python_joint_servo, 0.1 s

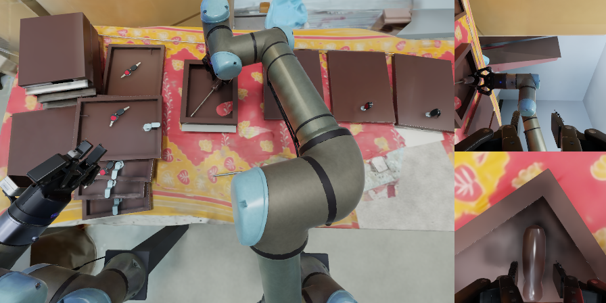R joints 104 -35 51 -106 -90 -130, 762 7 34, -1 0 -100, -57 -82 0, 46. L joints 77 -121 135 -11 113 -89, 400 269 332, 81 -58 -3, 3 -2 100, 40. Camera 325 -34 730, 19 0 -98, 2 -100 0
right.servo_j([1.821, -0.604, 0.886, -1.851, -1.563, -2.269])
right.gripper.move(0.046)
left.servo_j([1.345, -2.115, 2.351, -0.201, 1.967, -1.547])
left.gripper.move(0.040)

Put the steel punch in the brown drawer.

right.servo_j([1.820, -0.619, 0.869, -1.827, -1.563, -2.269])
right.gripper.move(0.045)
